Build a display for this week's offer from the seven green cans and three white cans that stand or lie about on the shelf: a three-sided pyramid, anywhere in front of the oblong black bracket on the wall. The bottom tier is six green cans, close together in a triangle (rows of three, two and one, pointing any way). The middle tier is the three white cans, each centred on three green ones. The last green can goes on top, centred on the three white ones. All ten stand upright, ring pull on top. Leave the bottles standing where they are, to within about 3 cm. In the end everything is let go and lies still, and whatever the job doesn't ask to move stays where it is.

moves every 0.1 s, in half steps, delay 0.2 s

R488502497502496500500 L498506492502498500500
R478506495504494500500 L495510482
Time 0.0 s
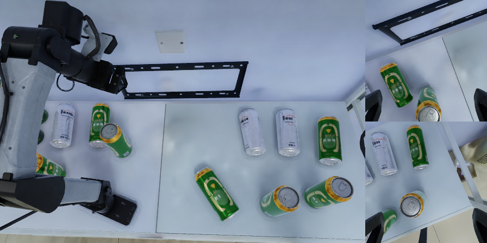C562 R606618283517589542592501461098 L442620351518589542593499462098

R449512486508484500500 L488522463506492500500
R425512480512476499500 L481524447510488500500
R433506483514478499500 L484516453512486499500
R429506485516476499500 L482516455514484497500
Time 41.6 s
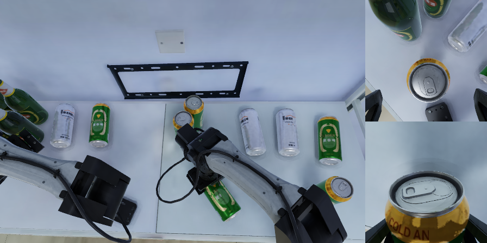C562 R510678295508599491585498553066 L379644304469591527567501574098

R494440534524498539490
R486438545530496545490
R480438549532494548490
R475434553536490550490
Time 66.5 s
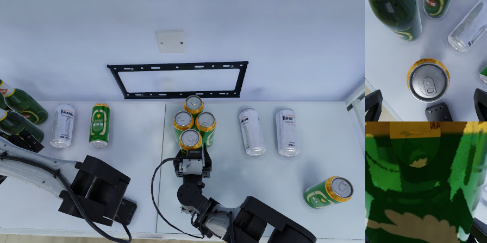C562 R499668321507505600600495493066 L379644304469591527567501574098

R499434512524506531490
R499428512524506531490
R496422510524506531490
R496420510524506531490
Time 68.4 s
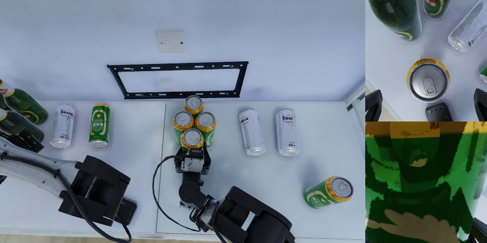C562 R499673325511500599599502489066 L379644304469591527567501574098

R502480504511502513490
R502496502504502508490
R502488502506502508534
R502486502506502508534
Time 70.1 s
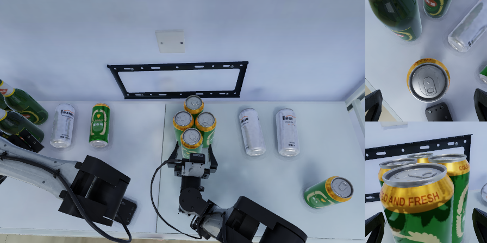C562 R499662318510498599599506490098 L379644304469591527567501574098

R543500446473500485500
R552510453471500487500
R562516455471500489500
R558516459473500489500
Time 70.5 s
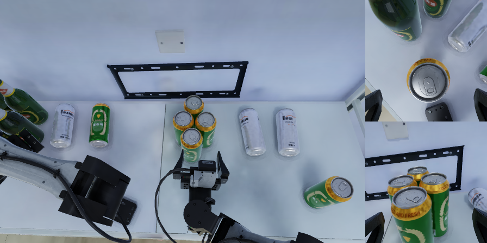C562 R504650308507506600600505493098 L379644304469591527567501574098

R562506463474500495500
R568510467472500495500
R564518467474498493500
R575516468472502495500
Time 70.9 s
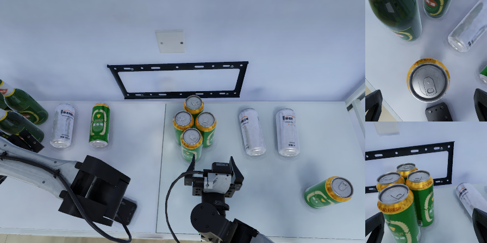C562 R512647303507516599600504492098 L379644304469591527567501574098

R579520470468502496500
R577520470468502494500
R583516468468502496500
R582516466466502496500
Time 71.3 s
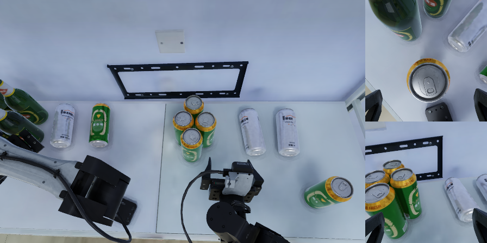C562 R523644299508525596599505490098 L379644304469591527567501574098

R586510466466502498500
R586502466464504500500
R584500464464504502500
R582502462464504502500
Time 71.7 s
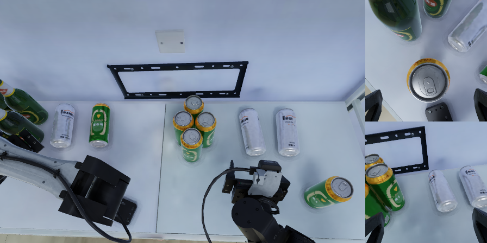C562 R537642296511537592599505486098 L379644304469591527567501574098

R560512465468500500500
R560512461468500500500
R564508461466500502500
R578498458466504502500
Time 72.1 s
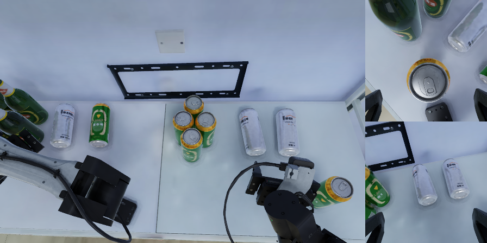C562 R550639293514549586598506481098 L379644304469591527567501574098

R556498463472500501500
R550504460470498499500
R556508457468498500500
R572500454466502502500
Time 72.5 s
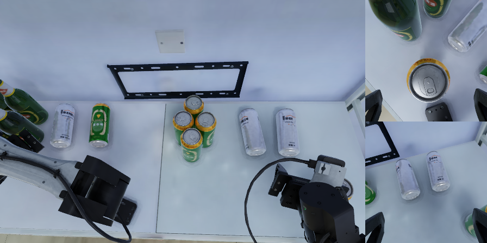C562 R562637289518559579596506474098 L379644304469591527567501574098

R550498462474498501500
R542502460472496503500
R546506460468496504500
R562502457468502504500
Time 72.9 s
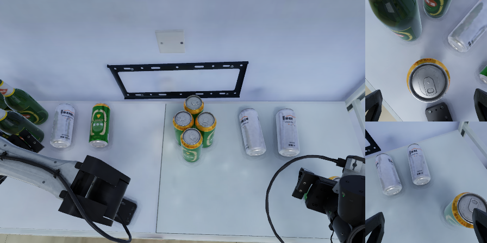C562 R574635285522568570594504466098 L379644304469591527567501574098

R558508461470498503500
R544518464470494505500
R532522468474492505500
R515526481482490505500
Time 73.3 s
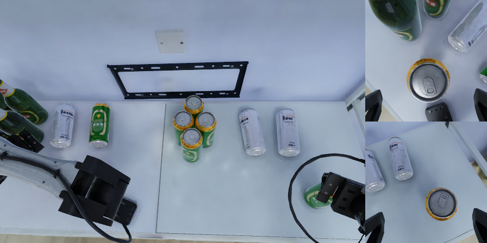C562 R587633280526576560591501458098 L379644304469591527567501574098

R502530492488488505500
R494532496492490504500
R496534496492492504500
R498532498494494502500
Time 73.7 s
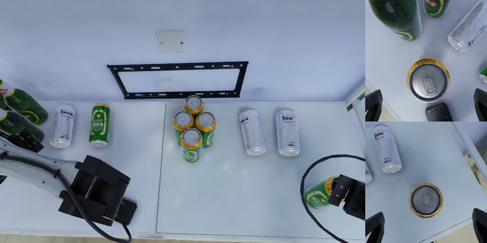C562 R592637278525581553591499459098 L379644304469591527567501574098

R498528502
R496528504
R496526504
R496524502
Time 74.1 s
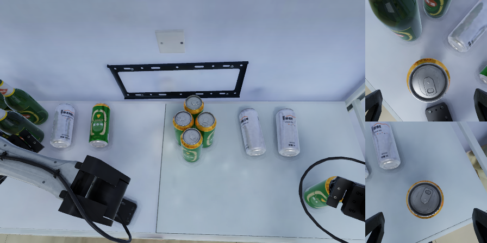C562 R592640278524583551592498460098 L379644304469591527567501574098

R494518500
R494514500
R494510498
R494510498
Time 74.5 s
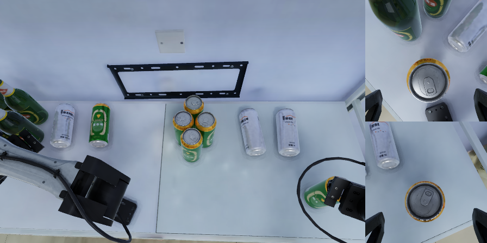C562 R593642279524583551592498461098 L379644304469591527567501574098

R494510496
R494510496
R492512496
R494510496
R494510496
R494512496
R494512496
R494512496
R492512496
R492512494
R494510496
R494508496
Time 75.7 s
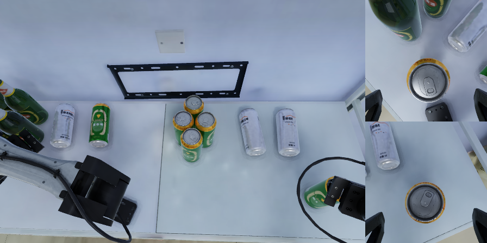C562 R593642279524582552592498461098 L379644304469591527567501574098

R494508496
R494508496
R494508496
R494508496
R496506496
R496502496
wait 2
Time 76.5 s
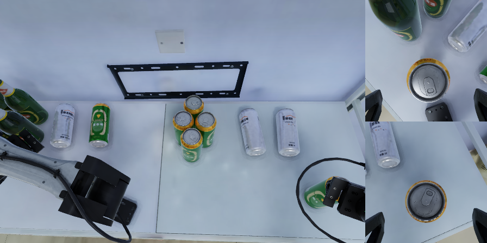C562 R592643279523583551592498461098 L379644304469591527567501574098

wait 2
R502508504502500500500
R505514512504500500500
R507534524506500498500
R510548534508500498500
R512560533508500498500
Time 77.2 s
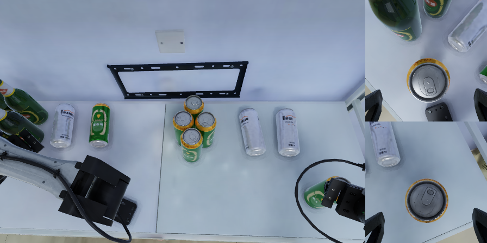C562 R592646279522583551592499462098 L379644304469591527567501574098

R514560535508500498500
R512550531508500498500
R511540529506500498500
R509526522
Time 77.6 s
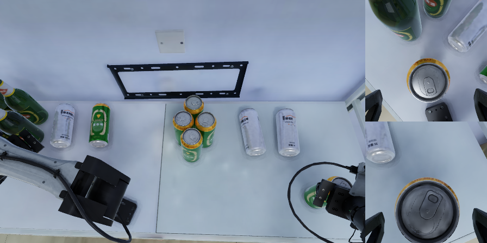C562 R593658281522584550592499462098 L379644304469591527567501574098

R507518516504500498500
R505508512504500500460
R503502512502500500460
R502498510502500500460
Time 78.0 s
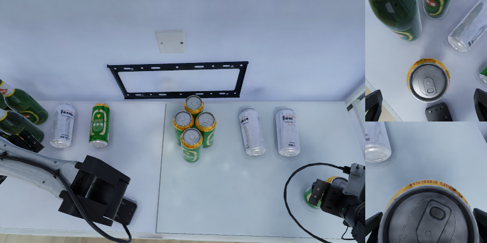C562 R593663283522584550592499462088 L379644304469591527567501574098

R504498508502502498460
R506500508502502498460
R506498508502502498460
R513470525514502493490
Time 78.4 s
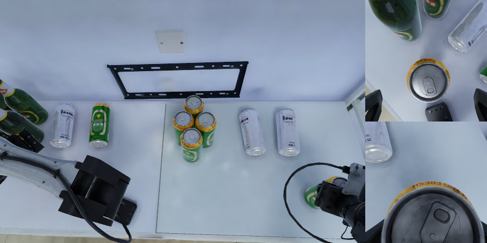C562 R593663283521583551593500462066 L379644304469591527567501574098

R520440545527502489490
R520420543527502489490
R520400541525502489490
R520382541525502489490
R518370541527502489490
R518394537525502489490
R515424529522502491490
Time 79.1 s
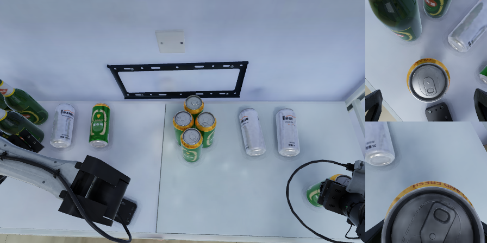C562 R593657284522583552593500462066 L379644304469591527567501574098

R513446525518502491490
R513448525518502491490
R516444531520502491490
R516442533522502491490
